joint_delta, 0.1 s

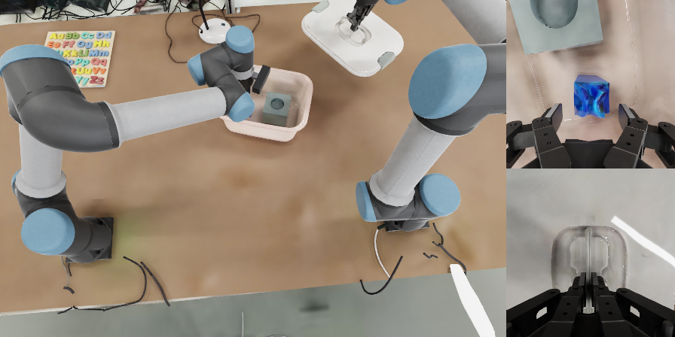R joints -183 -75 90 -105 -90 -38, 595 -422 243, 0 1 -100, 59 -81 -1, 5. L joints -243 -54 81 -116 -90 55, 438 -26 103, -1 1 -100, -88 47 1, 64. Camera -154 -15 1024, 33 -2 -94, -9 -100 -1

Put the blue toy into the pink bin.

R500500500500500500495 L500489492513499500514
